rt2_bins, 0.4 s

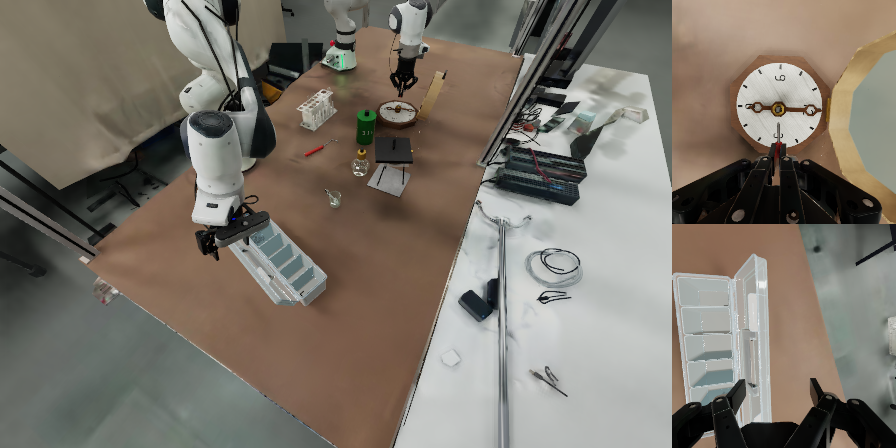R 438 -962 248, -8 -24 -97, -29 -92 26, 80. L 512 111 154, 0 0 -100, 99 16 0, 8. Camera 852 -1125 857, -29 49 -82, 88 48 -2

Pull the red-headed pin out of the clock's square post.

0 128 128 128 128 128 128 22 135 161 195 129 128 139 255
